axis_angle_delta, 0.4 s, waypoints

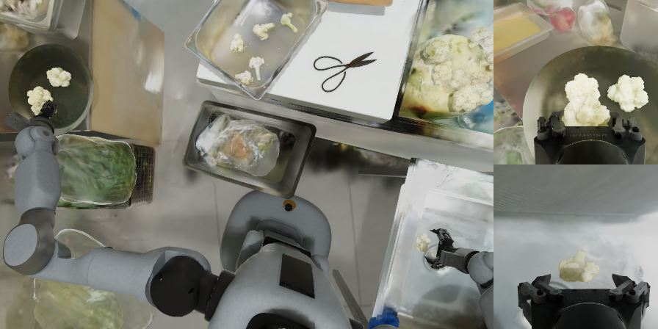R 207 -504 -241, -1 13 -99, 99 15 1, 97. L 216 982 -39, 31 64 -70, 90 -44 1, 66. Camera 285 103 1019, -2 11 -99, 33 -94 -11

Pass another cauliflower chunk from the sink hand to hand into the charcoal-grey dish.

right position: -0.4 0.5 -2.9; rotation: 0.01 0.68 -0.73 0.3; gripper: 9.6
left position: 0.0 1.1 -3.1; rotation: 0.48 0.66 0.58 0.5; gripper: 5.5
